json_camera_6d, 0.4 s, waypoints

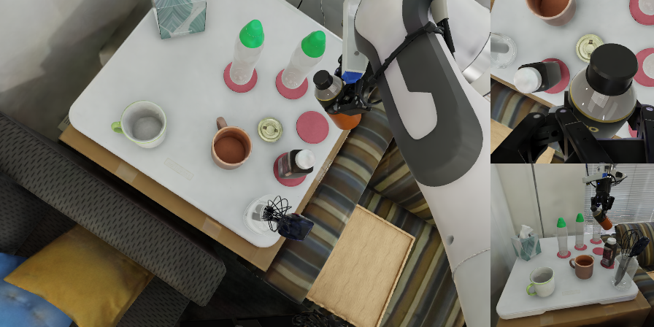R 165 -131 665, -39 27 88, 10 -94 33, 51. Camera 852, 14 -17 -97
{"arm": {"position": [0.165, -0.131, 0.665], "rotation": [-0.915, -0.217, -0.340, 0.101, -0.939, 0.329], "gripper": 0.051}}

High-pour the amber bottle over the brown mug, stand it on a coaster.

{"arm": {"position": [0.179, -0.133, 0.709], "rotation": [-0.750, -0.355, -0.558, 0.252, -0.933, 0.256], "gripper": 0.012}}
